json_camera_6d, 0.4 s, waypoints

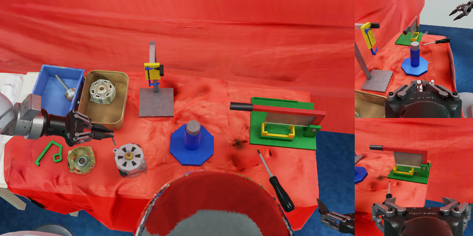R 401 196 989, -13 -45 89, 99 -11 9, 102. L -176 41 1030, 81 16 57, 14 88 -46, 11. Camera 1107, 0 -46 -89
{"right": {"position": [0.401, 0.196, 0.989], "rotation": [-0.060, -0.888, -0.456, 0.989, -0.113, 0.090], "gripper": 0.102}, "left": {"position": [-0.176, 0.041, 1.030], "rotation": [0.570, -0.451, -0.687, 0.144, 0.878, -0.457], "gripper": 0.011}}

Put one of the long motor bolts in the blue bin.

{"right": {"position": [0.401, 0.196, 0.989], "rotation": [-0.060, -0.888, -0.456, 0.989, -0.113, 0.090], "gripper": 0.102}, "left": {"position": [-0.230, 0.041, 1.065], "rotation": [0.797, -0.265, -0.543, -0.002, 0.897, -0.442], "gripper": 0.000}}
